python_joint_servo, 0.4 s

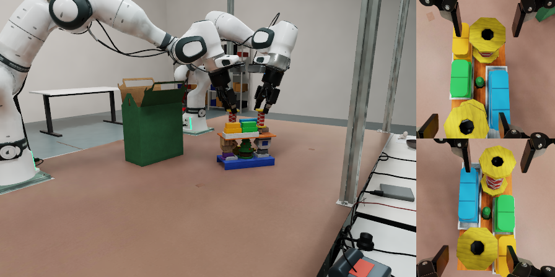R joints 51 35 -1 -82 1 137 -2, 516 93 223, 21 27 -94, 78 -62 0, 74. L joints 134 -38 -148 -77 -37 101 119, 608 171 221, -20 -25 -95, -79 62 0, 75. Camera 1120 -907 397, -57 79 -24, 81 58 0
right.servo_j([0.887, 0.608, -0.023, -1.437, 0.017, 2.399, -0.042])
right.gripper.move(0.074)
left.servo_j([2.344, -0.667, -2.591, -1.341, -0.646, 1.767, 2.078])
left.gripper.move(0.075)

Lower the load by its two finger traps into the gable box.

right.servo_j([0.887, 0.633, -0.022, -1.400, 0.017, 2.387, -0.041])
right.gripper.move(0.075)
left.servo_j([2.344, -0.668, -2.588, -1.336, -0.647, 1.759, 2.078])
